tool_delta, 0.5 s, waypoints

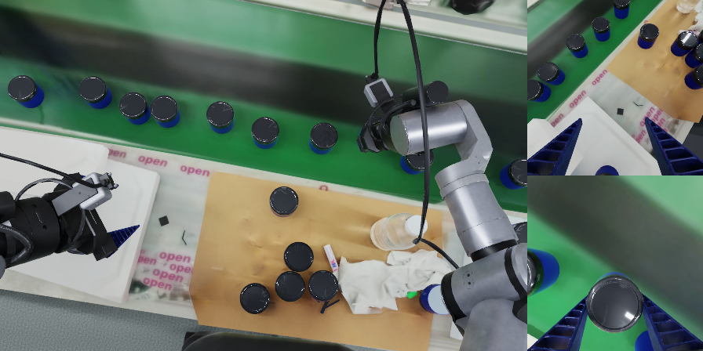R 242 1002 306, -15 94 31, 91 0 42, 64. L -242 826 120, 55 77 32, 50 0 -87, 80. Camera 1023, 0 98 21, 100 0 0

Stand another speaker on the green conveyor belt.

R506500476500500500518 L500500500500500500502
